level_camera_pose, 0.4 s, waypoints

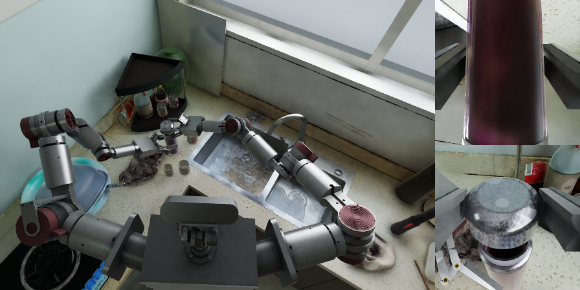R -212 984 732, -83 45 33, 37 1 93, 61. L -202 1113 732, 67 51 54, -62 -1 78, 60. Camera 1200, 2 84 54, 100 -2 0
R447746433417545533537501593061 L449778433567551554438499578060

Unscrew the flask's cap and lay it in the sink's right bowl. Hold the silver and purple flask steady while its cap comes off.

R447746433417545533537500593050 L449778433567551554438499578083
